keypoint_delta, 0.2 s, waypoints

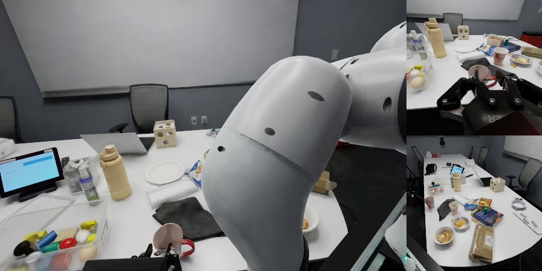R -140 451 324, 1 30 95, 100 0 -1, 46. Camera 630, -3 42 91, 100 7 0

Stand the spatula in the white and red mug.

R498499501492496501501497502
